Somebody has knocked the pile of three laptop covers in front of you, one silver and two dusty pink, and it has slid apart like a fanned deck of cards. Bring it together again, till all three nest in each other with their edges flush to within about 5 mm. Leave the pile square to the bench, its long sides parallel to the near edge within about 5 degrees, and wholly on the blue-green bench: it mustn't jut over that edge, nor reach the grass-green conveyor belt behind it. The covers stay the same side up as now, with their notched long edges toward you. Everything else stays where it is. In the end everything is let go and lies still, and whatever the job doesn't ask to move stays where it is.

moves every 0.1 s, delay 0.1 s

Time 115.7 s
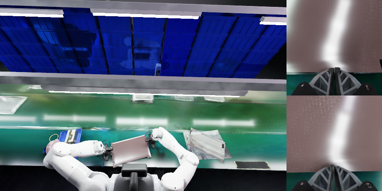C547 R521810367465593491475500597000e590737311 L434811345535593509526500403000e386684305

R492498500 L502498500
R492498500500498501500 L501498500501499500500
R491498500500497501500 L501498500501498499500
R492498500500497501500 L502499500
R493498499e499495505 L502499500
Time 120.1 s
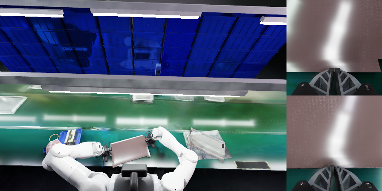C547 R520813369463593490472500596000e589734314 L432812344537592510527500404000e384685303

R504500502 L496502499
R502501500 L498501500
hold
hold
hold
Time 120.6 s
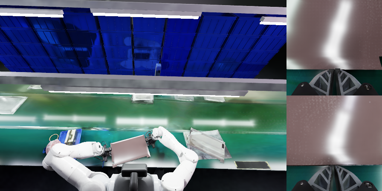C547 R521813369464593490473500596000e589734314 L431813344536593510527500404000e384685304

hold
R498500499 L502500500
R495500499 L504500501
R493500498 L507499502
R492499497 L508499501
R492498498 L508498501
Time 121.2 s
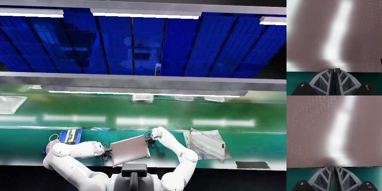C547 R520813369464593490474500596000e589734314 L432813344536593510528500404000e385685304

R493498498 L507498500
R494497498 L506496500
R494495498 L505494500
R496494495500500501500 L504494504500503499500
R497494491500503501500 L504494509501505498500
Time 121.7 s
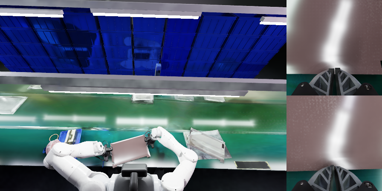C547 R519812368465593491474500597000e589734314 L433812344535593509527499404000e385685305

R498496489500505502500 L503495514502507498500
R498499486499505502500 L503497513501507499500
R498500487499505501500 L504497512501506499500
R497499488499504501500 L504497510501506499500
R496499489500503501500 L504498509501506498500
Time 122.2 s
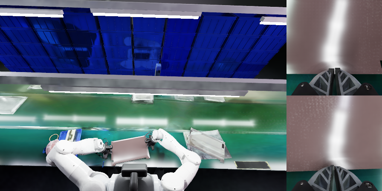C547 R520811365464593494484500599000e593734310 L432812349535593506518500402000e388684309

R496499490500503501500 L504498509501505498500
R496499490499503502500 L504498508500504499500
R496498492499503502500 L505497507500504499500
R496499493 L506497507501504498500
R496498493500501501500 L505497506501504498500
